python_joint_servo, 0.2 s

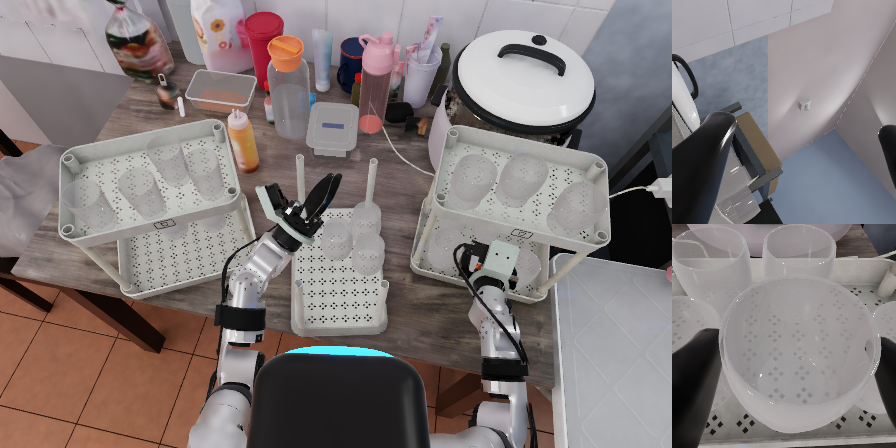R joints -23 -45 -2 6 53 40 -25, 393 -317 114, 85 -29 -44, -32 -95 0, 69. L joints -47 5 10 16 -91 33 -14, 406 3 349, 60 -60 53, -56 16 81, 72. Camera -4 6 907, 51 -1 -86, 1 -100 2
right.servo_j([-0.408, -0.789, -0.040, 0.103, 0.925, 0.695, -0.430])
right.gripper.move(0.069)
left.servo_j([-0.826, 0.079, 0.167, 0.281, -1.585, 0.580, -0.249])
left.gripper.move(0.072)

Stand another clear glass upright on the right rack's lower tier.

right.servo_j([-0.422, -0.749, 0.010, 0.215, 0.848, 0.588, -0.366])
right.gripper.move(0.055)
